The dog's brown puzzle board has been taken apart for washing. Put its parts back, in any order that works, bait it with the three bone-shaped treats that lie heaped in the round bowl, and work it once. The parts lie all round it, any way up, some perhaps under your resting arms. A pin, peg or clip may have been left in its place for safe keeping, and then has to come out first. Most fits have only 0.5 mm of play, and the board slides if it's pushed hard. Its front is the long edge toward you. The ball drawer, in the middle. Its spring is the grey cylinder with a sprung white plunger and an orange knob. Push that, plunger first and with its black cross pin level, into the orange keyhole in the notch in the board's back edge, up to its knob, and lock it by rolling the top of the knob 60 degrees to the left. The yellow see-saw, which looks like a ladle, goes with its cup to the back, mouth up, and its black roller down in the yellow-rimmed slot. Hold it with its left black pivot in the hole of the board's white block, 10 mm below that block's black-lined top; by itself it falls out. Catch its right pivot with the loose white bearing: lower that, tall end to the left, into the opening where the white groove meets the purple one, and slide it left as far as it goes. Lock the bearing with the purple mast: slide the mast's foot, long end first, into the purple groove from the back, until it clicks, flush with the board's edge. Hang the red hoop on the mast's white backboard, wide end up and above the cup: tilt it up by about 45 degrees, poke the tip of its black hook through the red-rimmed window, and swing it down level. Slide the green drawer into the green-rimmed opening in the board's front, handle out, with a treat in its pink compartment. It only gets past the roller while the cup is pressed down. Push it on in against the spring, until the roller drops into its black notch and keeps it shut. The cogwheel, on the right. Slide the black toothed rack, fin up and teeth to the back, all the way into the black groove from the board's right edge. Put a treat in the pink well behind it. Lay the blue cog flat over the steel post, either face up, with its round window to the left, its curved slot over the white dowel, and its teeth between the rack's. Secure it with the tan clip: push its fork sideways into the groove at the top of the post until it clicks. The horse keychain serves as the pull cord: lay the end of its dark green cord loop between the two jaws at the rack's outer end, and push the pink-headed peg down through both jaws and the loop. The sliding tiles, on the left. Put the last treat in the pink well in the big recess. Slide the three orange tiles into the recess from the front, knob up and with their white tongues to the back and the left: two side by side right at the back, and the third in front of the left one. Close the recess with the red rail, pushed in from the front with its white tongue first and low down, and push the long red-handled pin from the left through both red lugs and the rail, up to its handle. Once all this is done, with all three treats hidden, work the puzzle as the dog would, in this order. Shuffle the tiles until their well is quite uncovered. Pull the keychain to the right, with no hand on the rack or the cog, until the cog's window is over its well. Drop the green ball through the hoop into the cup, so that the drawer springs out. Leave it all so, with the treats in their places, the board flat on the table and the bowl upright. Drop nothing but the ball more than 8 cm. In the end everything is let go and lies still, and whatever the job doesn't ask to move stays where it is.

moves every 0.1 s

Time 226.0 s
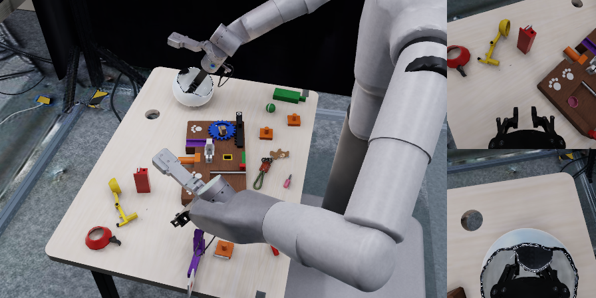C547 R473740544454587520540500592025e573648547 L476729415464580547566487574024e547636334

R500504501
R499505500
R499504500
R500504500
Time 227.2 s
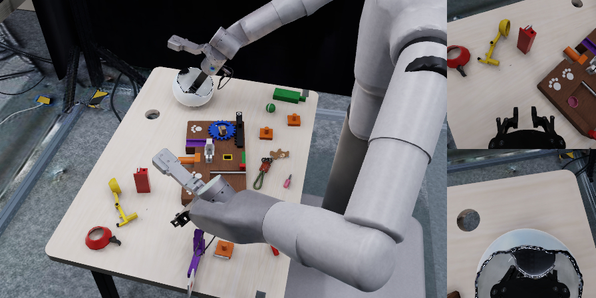C547 R473743544454587520540500592011e572648546 L476729415464580547566487574025e547636334

R500500500500500500495
R500500500500500500495
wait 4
R500493499 L509490492498499500500
R501487498 L517481484497497500500
R501483498 L521476480495497500500
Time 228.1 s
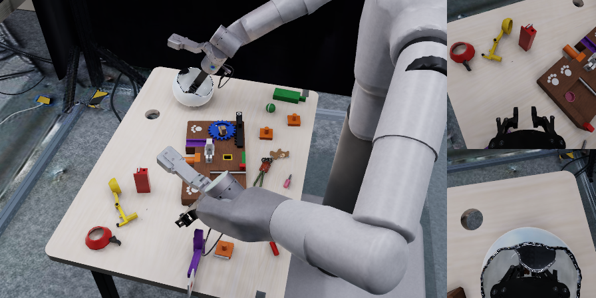C547 R474740543455587520540500592011e573648547 L480724411462582544564489576025e549631330

R501489500 L515485487497499500500
R501480498 L521481483496498500500
R503468497 L531475472493495500500
R501465496 L533476471492495500500
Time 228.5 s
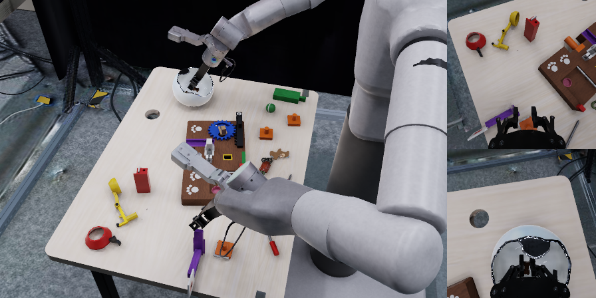C547 R475731541455587520540500592011e575646551 L489716403460584535560495580025e554618325

R500469498 L530484474493496499500
R501473498 L528488476494497499500
R500482500e505500503 L519493484496498500500
R502482489500496501491e506501502 L509498494
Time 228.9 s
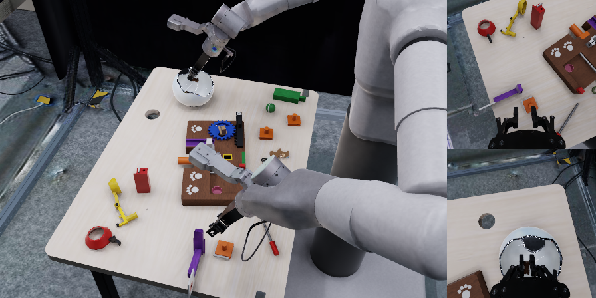C547 R475722540454587520539500592011e577644553 L497711395458586528557501582025e557607323

R507481477500493500491 L503501499
R505485481499494500491
R505493480500492500491
R507498472500489500491
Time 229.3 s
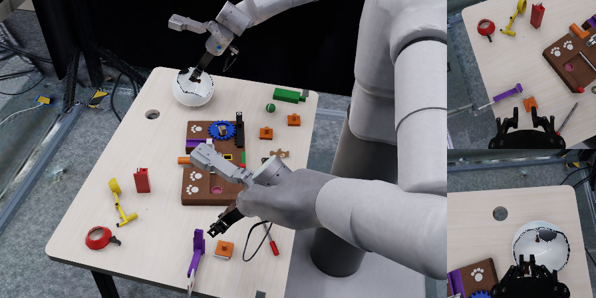C547 R477718533453587516531500595011e579644554 L497711395458586528557501582025e557607323

R507500466500487500491
R508501467500487500491
R508501465500487500491
R508501466500487499491e501506495
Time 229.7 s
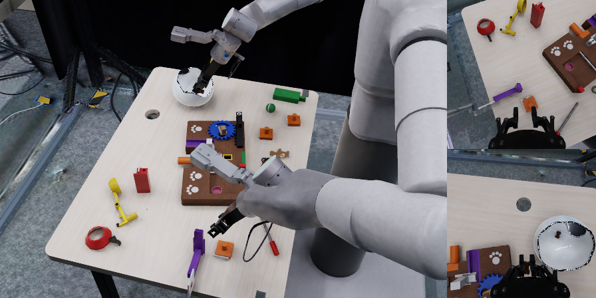C547 R480718519450587507514500599011e579644554 L497711395458587528557501582025e557607323

R508502465500487499491e501507494
R508502463499487500491
R508503464499487500491
R508504465500487500491
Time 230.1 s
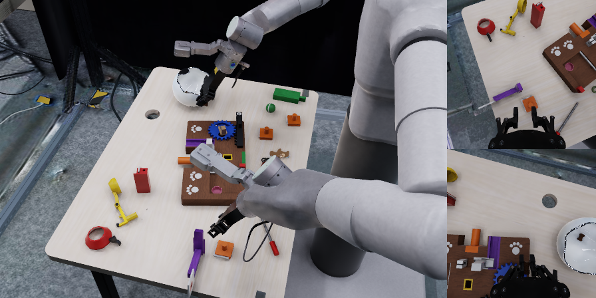C547 R483719504451587496493500600011e578646552 L497711395458587528556501583025e557606323

R507503464500486500491
R507502465500487500491
R506503466500487501491e495506491
R507505463500486501491e494507490
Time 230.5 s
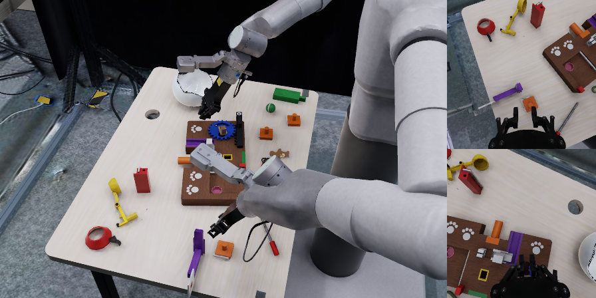C547 R486721490451587487474500597011e575647549 L497711395458587528556501583025e557606323

R509507464499488499491
R509508465500488499491
R506507466500487500491
R506508465500487500491
